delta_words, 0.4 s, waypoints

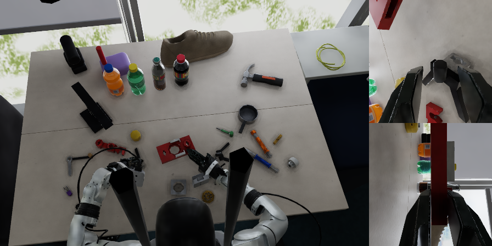R 9 979 369, -78 2 63, -1 -100 1, 14. L -172 996 328, 48 73 49, -21 63 -74, 35. Camera 1047, -1 90 44, 100 1 0

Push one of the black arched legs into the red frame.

R right 0 tipaway 0 close 14 L right 2 down 2 away 2 tipleft 1 close 35
